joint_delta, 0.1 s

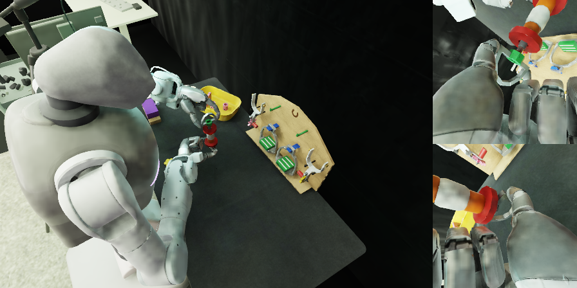R joints 20 -26 32 104 96 1 9, 407 38 98, 100 1 -7, 0 -100 -9, 64, tips -57 -60 202, -56 -139 201, -27 -79 96, -7 -82 91, 12 -87 82. L joints 37 -57 46 123 -92 9 -23, 404 55 226, 6 -63 -78, 100 -1 8, 64, tips -59 59 197, -59 138 198, -26 79 97, -7 82 92, 11 86 82. Camera 86 -554 926, 32 54 -78, 86 -51 0

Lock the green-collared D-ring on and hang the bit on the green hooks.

R500500500500500499500457t500501500i500501500 L498503496495495496504457t500500500i500500500m500500500l500500500
